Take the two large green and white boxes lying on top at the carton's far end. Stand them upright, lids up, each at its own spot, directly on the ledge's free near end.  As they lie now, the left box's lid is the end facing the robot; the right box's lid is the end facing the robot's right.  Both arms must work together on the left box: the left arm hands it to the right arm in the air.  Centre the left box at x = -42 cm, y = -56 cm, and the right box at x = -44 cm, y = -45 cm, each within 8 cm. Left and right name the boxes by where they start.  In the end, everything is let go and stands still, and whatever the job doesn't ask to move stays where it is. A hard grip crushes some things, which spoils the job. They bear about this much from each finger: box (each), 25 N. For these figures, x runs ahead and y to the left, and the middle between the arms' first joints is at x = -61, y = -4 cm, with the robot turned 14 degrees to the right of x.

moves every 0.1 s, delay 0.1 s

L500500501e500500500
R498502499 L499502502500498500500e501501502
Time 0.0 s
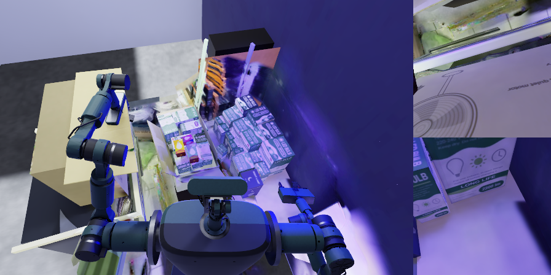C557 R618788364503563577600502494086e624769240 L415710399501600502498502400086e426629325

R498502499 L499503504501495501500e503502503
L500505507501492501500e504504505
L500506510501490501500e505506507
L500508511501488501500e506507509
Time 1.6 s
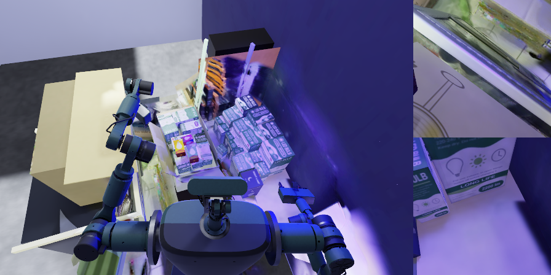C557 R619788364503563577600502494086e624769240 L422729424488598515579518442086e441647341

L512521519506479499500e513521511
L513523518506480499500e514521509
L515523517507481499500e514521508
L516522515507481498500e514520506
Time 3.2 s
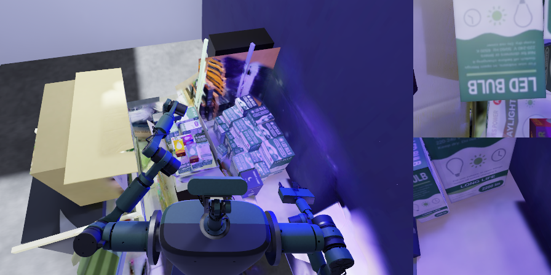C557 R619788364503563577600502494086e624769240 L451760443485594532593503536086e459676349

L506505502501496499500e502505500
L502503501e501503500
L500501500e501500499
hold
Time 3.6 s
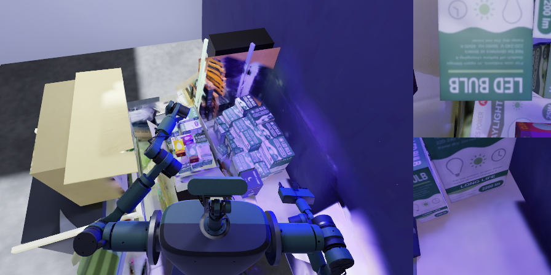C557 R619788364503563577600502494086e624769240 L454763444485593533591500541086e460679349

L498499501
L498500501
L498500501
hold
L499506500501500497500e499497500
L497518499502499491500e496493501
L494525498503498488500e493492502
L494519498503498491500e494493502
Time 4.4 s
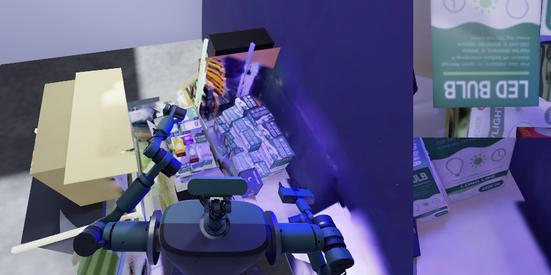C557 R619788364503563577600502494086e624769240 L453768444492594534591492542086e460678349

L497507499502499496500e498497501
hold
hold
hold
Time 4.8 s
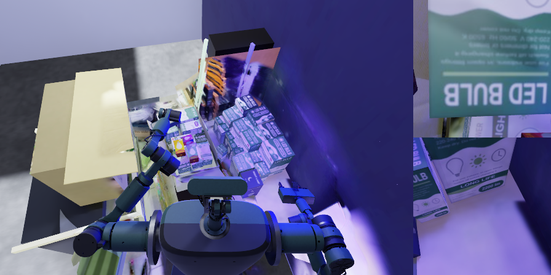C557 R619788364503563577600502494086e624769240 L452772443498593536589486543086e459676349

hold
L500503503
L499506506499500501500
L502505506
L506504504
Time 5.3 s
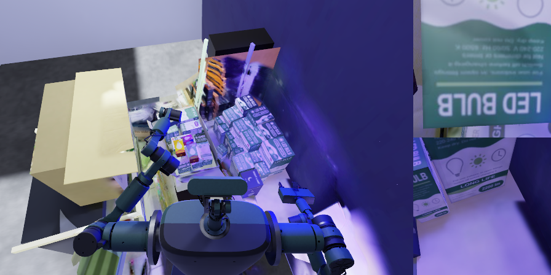C557 R619788364503563577600502494086e624769240 L452773445497593536590486542086e458678350

L504501502
L501501500
L501502500500500501500
L500504501499500503500
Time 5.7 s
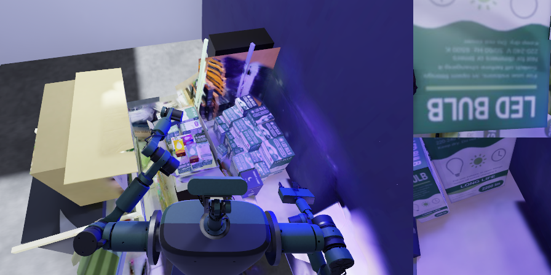C557 R619788364503563577600502494086e624769240 L453773446497593536590487543086e458680351

L500505501498500504500
L500507501498501504500
L499507501498501503500
L498506501499500503500
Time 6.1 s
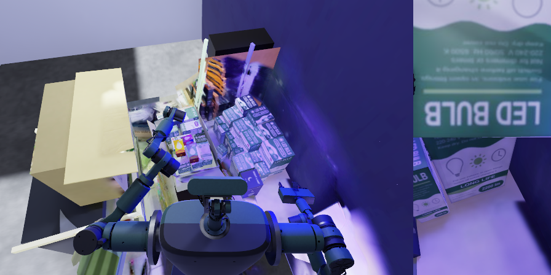C557 R619788364503563577600502494086e624769240 L453774447491594534590493543086e458684352

L499506500
L500505500499500501500
L500505501499500502500
L500505501
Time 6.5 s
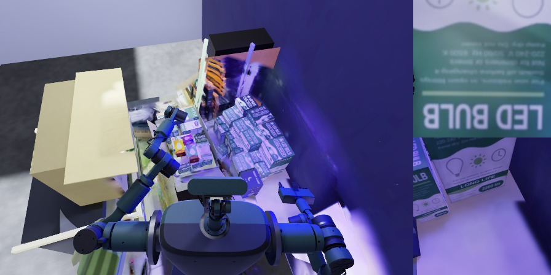C557 R619788364503563577600502494086e624769240 L452775447488593533590496543086e457687353

L500505500499501501500
L500505500
L500505500499500501500
L500505501
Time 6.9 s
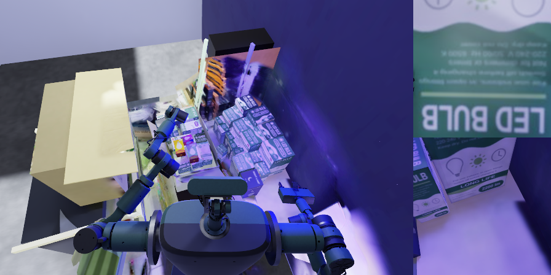C557 R619788364503563577600502494086e624769240 L452776448486593533591499542087e457688353

L500506500
L500505501
L501506501
L501507501
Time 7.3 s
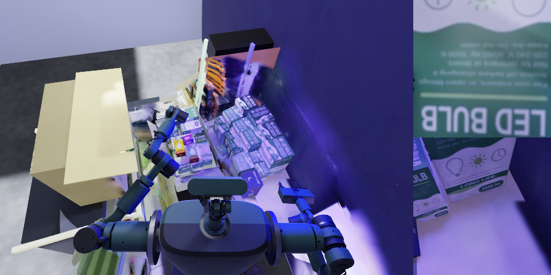C557 R619788364503563577600502494086e624769240 L451776448485593532590500543087e457689354

L500507501499500501500
L500508502
L500508502
L500508502
L500509502
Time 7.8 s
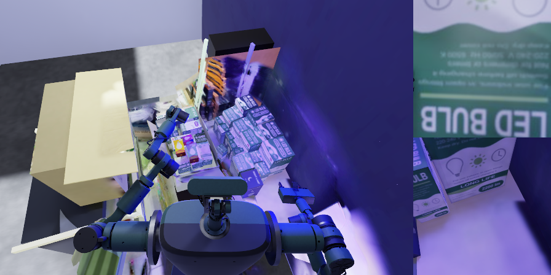C557 R619788364503563577600502494086e624769240 L451777448484593532590501543087e456691354

L501509502500500500494
L501509502500500500494
L501508503500501499488
L501508503500500499488
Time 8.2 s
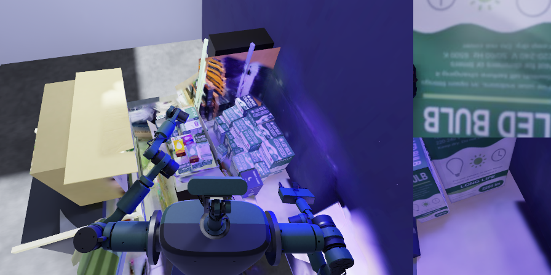C557 R619788364503563577600502494086e624769240 L451777448483593531590502543081e456691354

L501508503500500499488
L502509503500500499488
L502508503500500499488
L502508502500499499488
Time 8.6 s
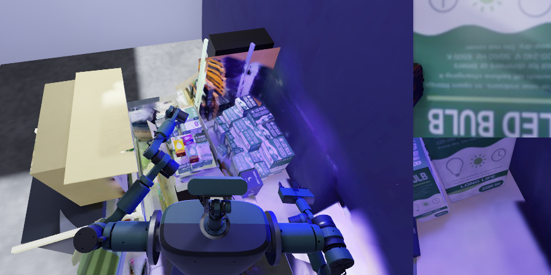C557 R619788364503563577600502494086e624769240 L450777448483593532591502542075e456690354

L502508502500499499494
L502507501500499499488
L501507501500500499494
L501507501500499499489
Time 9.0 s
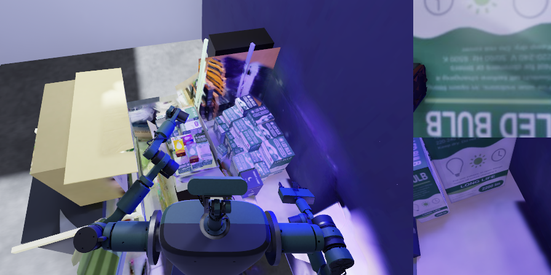C557 R619788364503563577600502494086e624769240 L451777448484593532591502541071e456691354

L501506501500499500494
L501506501500499500491
L501506501500499499494
L501506501500499499494
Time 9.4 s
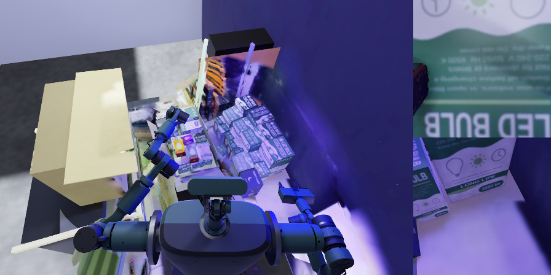C557 R619788364503563577600502494086e624769240 L451777448483593532591502541070e456691354

L501506500500499499504
L501506501
L501506501
L501506500
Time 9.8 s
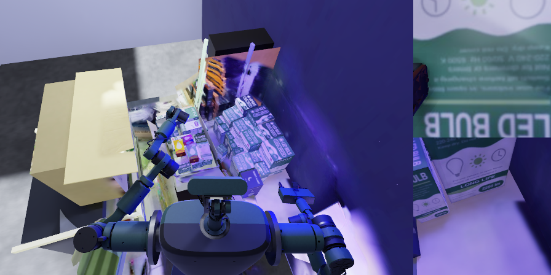C557 R619788364503563577600502494086e624769240 L451777448483593532591502542070e456691354

L501506501
L501506501
L501506500
L501506500
L501506501
L501505501
L500505501
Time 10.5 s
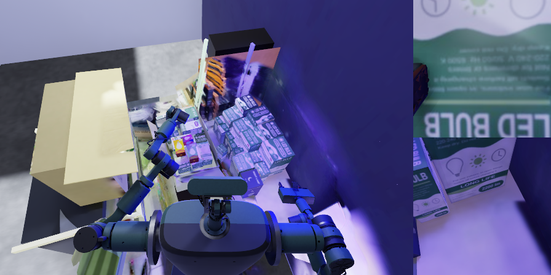C557 R619788364503563577600502494086e624769240 L451777448484593532591502542070e456691354

L500505500
L501506500
L501506501
L501505501
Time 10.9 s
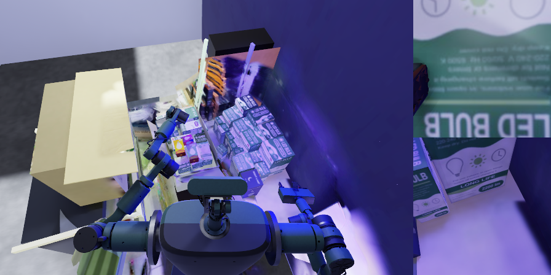C557 R619788364503563577600502494086e624769240 L451777448484593532591502542070e456691354

L501506500
L501505500
L501499501500500499514
L501494501499500499507
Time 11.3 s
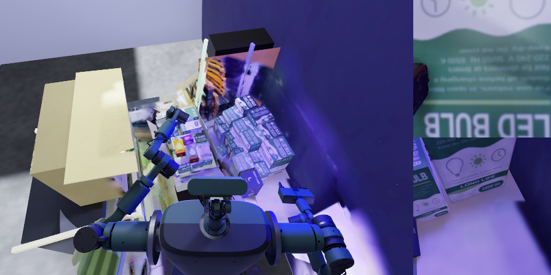C557 R619788364503563577600502494086e624769240 L451777448484593532591501542073e456691354

L501490499
L500487497501500498500
L500486496503500496500
L502488498503499495500
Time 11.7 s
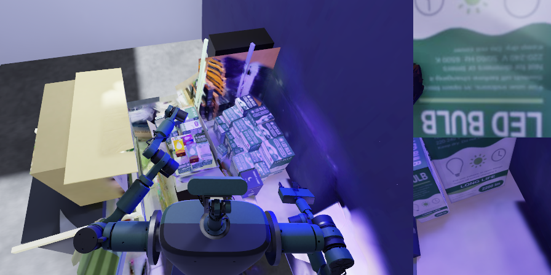C557 R619788364503563577600502494086e624769240 L451776447487594531591499542077e456688353

L502489496503500494500
L501489493503500493500
L501488494503499494500
L500493497502500497500
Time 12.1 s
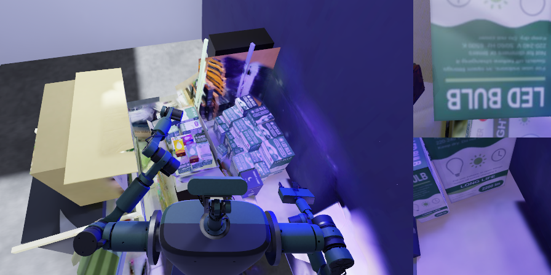C557 R619788364503563577600502494086e624769240 L452771444495594535590489543077e458679350

L500497500
hold
hold
hold
L501502499500500500509
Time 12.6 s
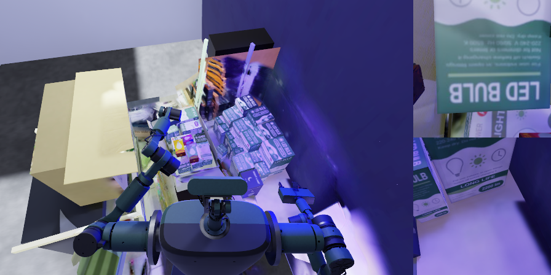C557 R619788364503563577600502494086e624769240 L452770444496593536590487542077e459676349

L501504499500500500509
L501504500
L501504500
L501504499
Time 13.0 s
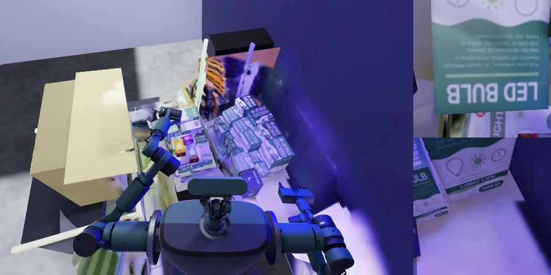C557 R619788364503563577600502494086e624769240 L452771444497593536590487542086e459677349

L500503500
L500502501
L500503501
L500503501
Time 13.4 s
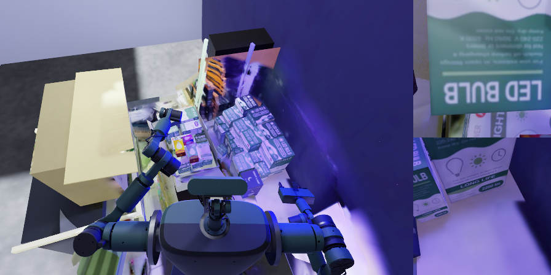C557 R619788364503563577600502494086e624769240 L452772444497593536590487542086e459678349

L500503501
L500503501
hold
hold
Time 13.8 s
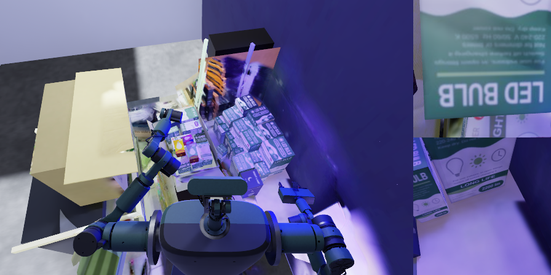C557 R619788364503563577600502494086e624769240 L453774444497593536590487542086e459679350

L499501500
L499502501
L499503501
L500503501
L500503501
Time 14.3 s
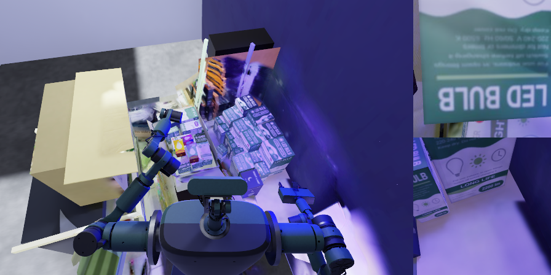C557 R619788364503563577600502494086e624769240 L453774444497593536590487542086e459679350

L499502500
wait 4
L500501501
L500502501
L499503501
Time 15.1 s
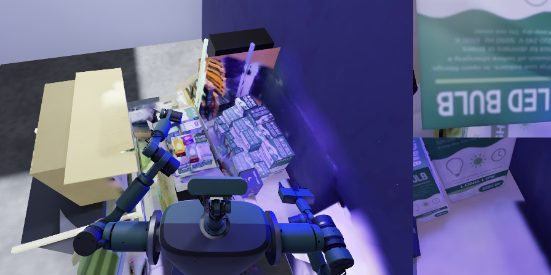C557 R619788364503563577600502494086e624769240 L452775445497593536590487542086e458680351

L499502501
L501501501
L502500502
L502501502
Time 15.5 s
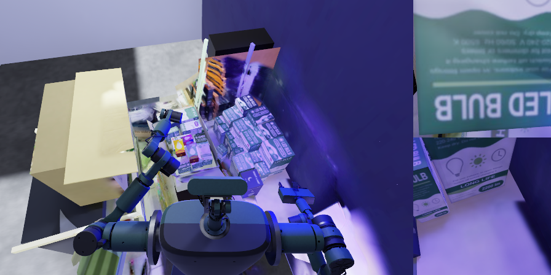C557 R619788364503563577600502494086e624769240 L453776445497593536590487542086e458680351

L502501501
L502501501
hold
L501501501499500501500
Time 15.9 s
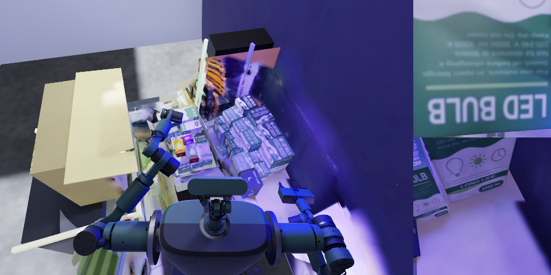C557 R619788364503563577600502494086e624769240 L453776446497593536590487542086e458681351

L501501501
L501502501499500502500
hold
hold
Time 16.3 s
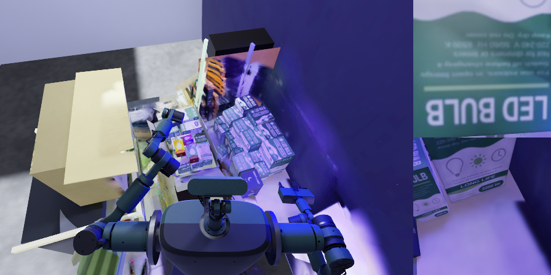C557 R619788364503563577600502494086e624769240 L453776446495594535590489542086e458683352

hold
hold
L500503500500500502500
L500505501499500503500
L500506501498500503500
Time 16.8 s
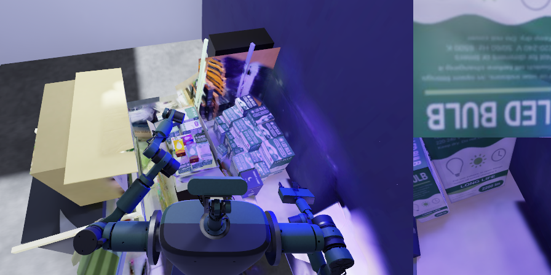C557 R619788364503563577600502494086e624769240 L453777446494594535590490543086e458684352

L499506501498500503500
L499506501498500503500
L500504500
L499503500500500501500
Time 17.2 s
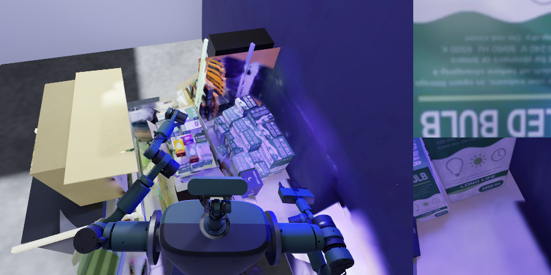C557 R619788364503563577600502494086e624769240 L453779447489594532590496542086e457688353

L499503501500500502500
L499503501
L500504500499500502500
L500503500
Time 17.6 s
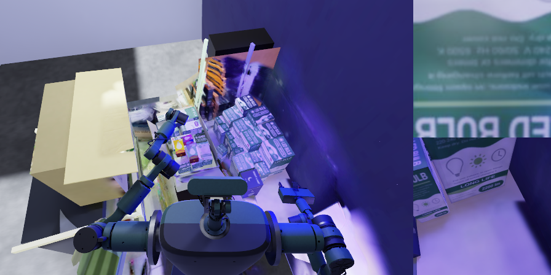C557 R619788364503563577600502494086e624769240 L453780447487594532591498542086e457691354

L500503501499500501500
L499503501
L499503500499500501500
L499503500
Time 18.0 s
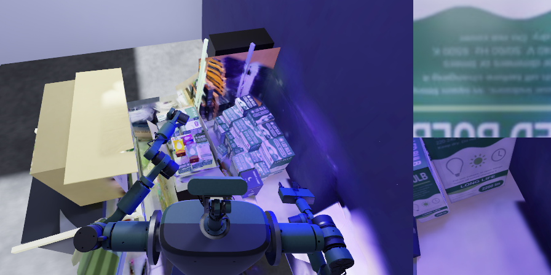C557 R619788364503563577600502494086e624769240 L453781447486594530590500543086e456693354

L500503501
L499503500500500501500
L499502500
L500502501
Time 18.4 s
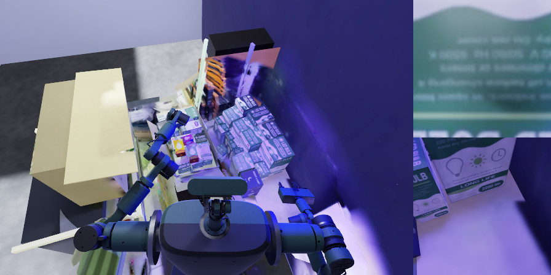C557 R619788364503563577600502494086e624769240 L452782447485594530590501543086e456694355

L500503501499500501500
L499503500
L499502500
L500500500500500501494
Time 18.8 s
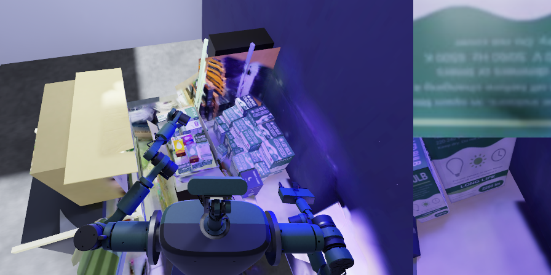C557 R619788364503563577600502494086e624769240 L452783447484594529590502543086e455696355

L500500500500500501494
L500500500500500500488
L500501500500500500488
L500500500500500500488
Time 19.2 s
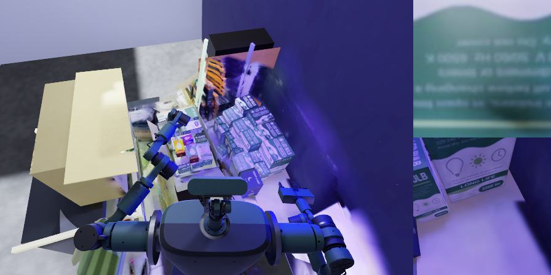C557 R619788364503563577600502494086e624769240 L452783447483594529590503542079e455697355

L500499501500500500488
L500500500500500500494
L500500500500500500494
L500500501500500500494
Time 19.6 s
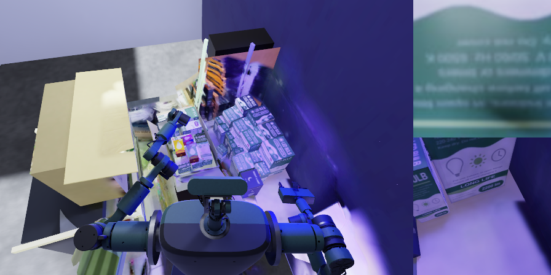C557 R619788364503563577600502494086e624769240 L452783447483594529590503542078e455697356

L500501500500500500504
hold
hold
L500480502e500489499
L499437504e500466497
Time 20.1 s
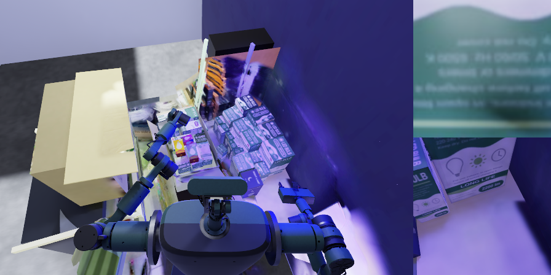C557 R619788364503563577600502494086e624769240 L452783447483594529590503543078e455695355

L499406501e500451493
L501419500e500458492
L501463499e501480495
L500491500
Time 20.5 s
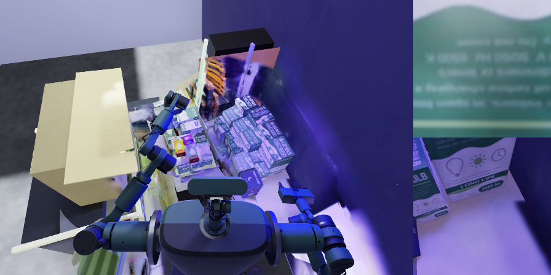C557 R619788364503563577600502494086e624769240 L452752448483594530590503543078e454681353

hold
hold
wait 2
L506499496499499497500e501496498
L525495486497497491500e502489496
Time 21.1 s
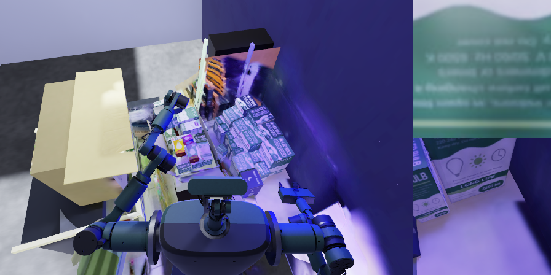C557 R619788364503563577600502494086e624769240 L452752447484594529590502543078e454680353

L547489473493494483500e504480492
L566481461489493477500e504473489
L576474452487493475500e505470486
L577468446486495476500e506469483
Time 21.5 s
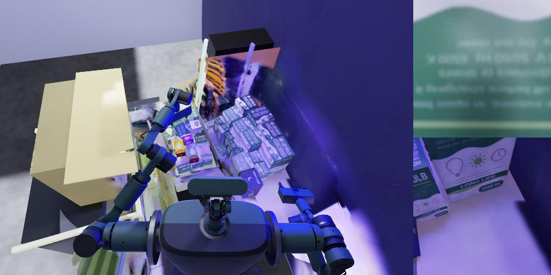C557 R619788364503563577600502494086e624769240 L474748434508598516584485552078e455672350

L570466447486497480500e505473483
L555469456488498485500e504480487
L533480471492499491500e502487491
L512492489497499496500e501494496
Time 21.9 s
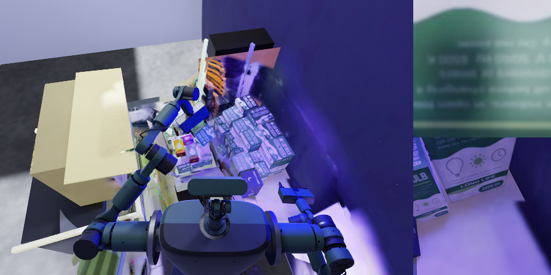C557 R619788364503563577600502494086e624769240 L501736413534594498576474559078e457663344

L502498498
hold
hold
hold
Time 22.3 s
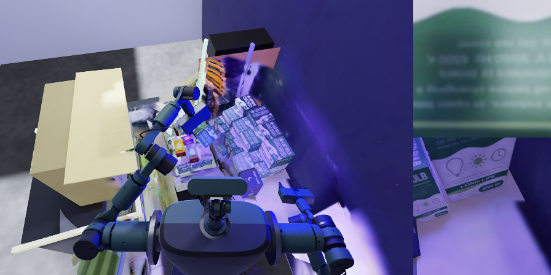C557 R619788364503563577600502494086e624770241 L502735411536593496575474561078e457661343

hold
R496498504501499501500e500502504
R483493513503497502500e501507513
R466486525506494504500e501513526
R450477535509491505500e500518539
R436468541511489506500e500520550
